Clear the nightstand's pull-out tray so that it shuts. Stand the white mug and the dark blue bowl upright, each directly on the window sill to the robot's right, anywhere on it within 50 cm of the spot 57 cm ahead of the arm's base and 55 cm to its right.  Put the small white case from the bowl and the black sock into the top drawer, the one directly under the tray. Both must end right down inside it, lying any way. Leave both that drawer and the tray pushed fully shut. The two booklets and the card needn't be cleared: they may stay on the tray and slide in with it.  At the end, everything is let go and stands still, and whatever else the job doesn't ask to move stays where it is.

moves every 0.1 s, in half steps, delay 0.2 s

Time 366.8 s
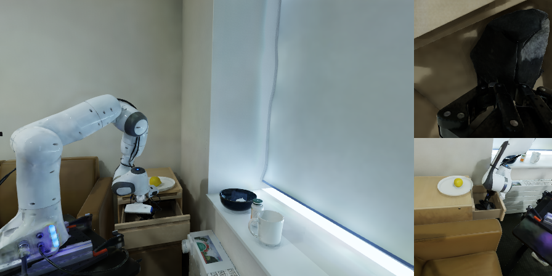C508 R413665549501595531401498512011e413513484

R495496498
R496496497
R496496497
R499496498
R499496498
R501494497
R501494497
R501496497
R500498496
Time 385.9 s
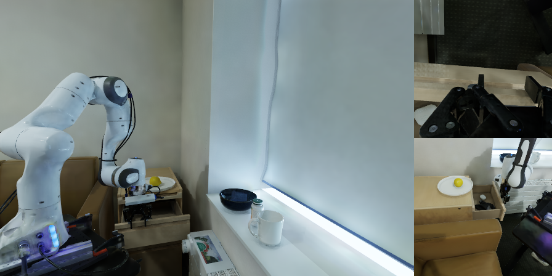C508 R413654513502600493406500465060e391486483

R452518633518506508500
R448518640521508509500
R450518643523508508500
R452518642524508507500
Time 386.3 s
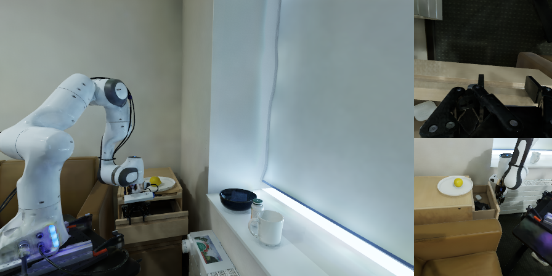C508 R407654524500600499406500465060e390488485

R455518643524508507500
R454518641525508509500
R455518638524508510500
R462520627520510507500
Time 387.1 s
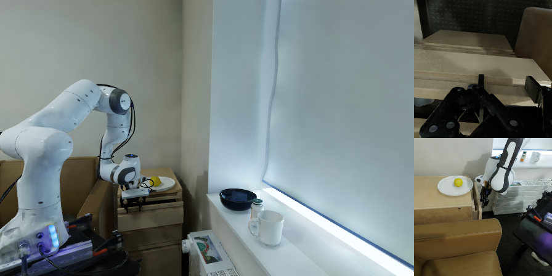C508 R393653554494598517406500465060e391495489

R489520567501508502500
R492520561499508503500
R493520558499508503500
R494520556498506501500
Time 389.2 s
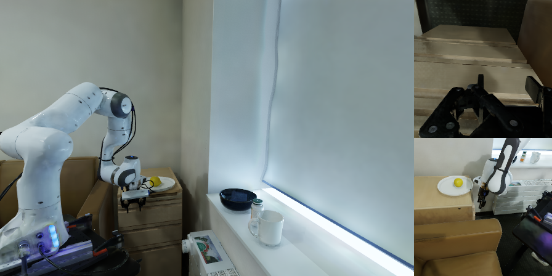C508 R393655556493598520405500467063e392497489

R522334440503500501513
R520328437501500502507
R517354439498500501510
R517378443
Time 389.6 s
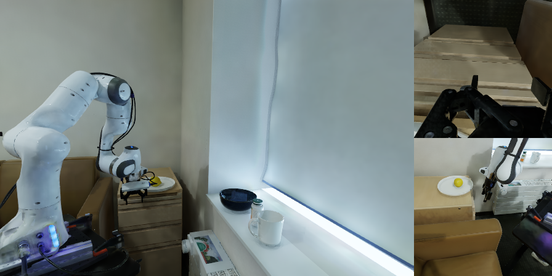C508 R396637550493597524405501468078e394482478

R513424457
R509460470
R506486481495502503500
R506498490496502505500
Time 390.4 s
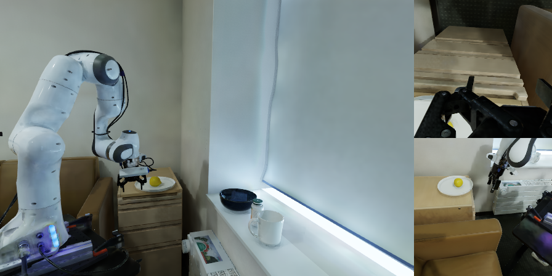C508 R397618542493597524406501467085e391467462

R503498510
R500498509
R498500505
hold
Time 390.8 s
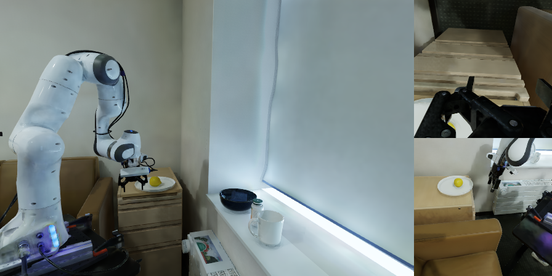C508 R398618542492597523405500468085e392467462

hold
hold
hold
hold
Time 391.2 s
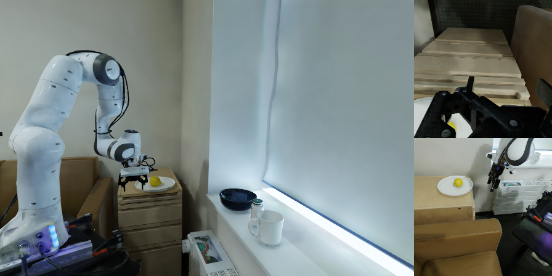C508 R398618542492597523405500469085e392467462

hold
hold
hold
hold
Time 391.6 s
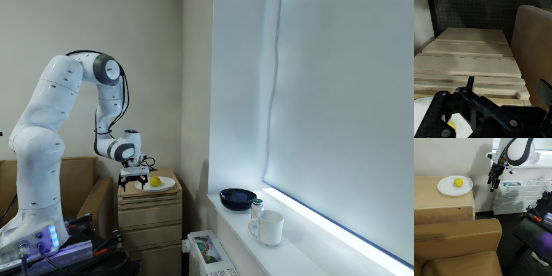C508 R398618542492597523405500469085e392467462

hold
hold
hold
hold
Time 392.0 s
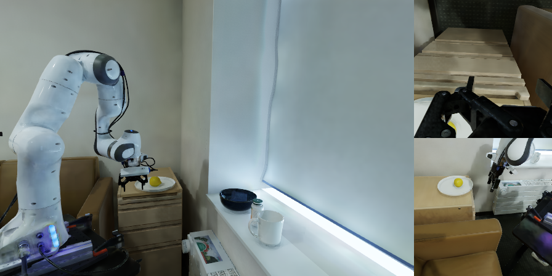C508 R398618542492597523405500469085e392467462

hold
hold
hold
hold
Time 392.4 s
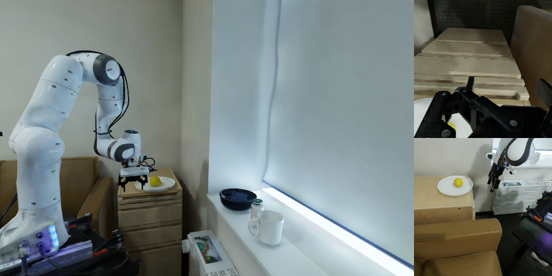C508 R398618542492597522405499469085e392467462

done
